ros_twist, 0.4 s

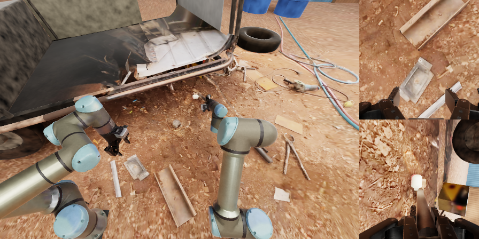R 826 -270 154, 86 14 -49, 47 18 87, 26. L 301 231 292, -5 -18 -98, -97 26 0, 71. Camera -60 -39 972, 64 -2 -77, 1 -100 3

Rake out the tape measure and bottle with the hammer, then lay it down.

right_twist: {linear: {x: -0.314, y: 0.020, z: -0.001}, angular: {x: 0.00, y: 0.00, z: 0.00}}
right_gripper: {position: 0.000}
left_twist: {linear: {x: 0.000, y: 0.000, z: 0.000}, angular: {x: 0.00, y: 0.00, z: 0.00}}
left_gripper: {position: 0.070}
